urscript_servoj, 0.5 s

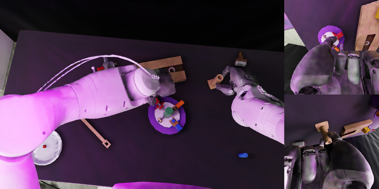R joints 113 -16 -81 80 -7 -36 0, 562 -216 57, 17 30 -94, -88 48 -1, 25, tips -46 -78 198, -42 -110 198, -24 -78 97, -4 -79 90, 16 -86 80. L joints 112 -20 -42 86 -85 9 4, 453 17 113, -9 14 -99, 71 -68 -16, 25, tips -43 83 194, -42 115 194, -24 82 99, -5 83 92, 16 87 82. Camera 238 50 953, 26 3 -97, 11 -99 0
servoj([1.9692, -0.2742, -1.4165, 1.4019, -0.1189, -0.6295, -0.0001]) # right
rq_move(189) # right
set_thumb([-0.046, -0.078, 0.198]) # right
set_index([-0.042, -0.110, 0.198]) # right
set_middle([-0.024, -0.078, 0.097]) # right
set_ring([-0.004, -0.079, 0.090]) # right
set_little([0.016, -0.086, 0.080]) # right
servoj([1.9486, -0.3406, -0.7413, 1.5001, -1.4849, 0.1618, 0.0747]) # left
rq_move(191) # left
set_thumb([-0.043, 0.083, 0.194]) # left
set_index([-0.042, 0.115, 0.194]) # left
set_middle([-0.024, 0.082, 0.099]) # left
set_ring([-0.005, 0.083, 0.092]) # left
set_little([0.016, 0.087, 0.082]) # left

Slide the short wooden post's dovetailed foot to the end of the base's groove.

servoj([1.9589, -0.2758, -1.4334, 1.3634, -0.1685, -0.5867, 0.0822]) # right
rq_move(147) # right
set_thumb([-0.049, -0.072, 0.200]) # right
set_index([-0.045, -0.118, 0.200]) # right
rq_move(185) # left
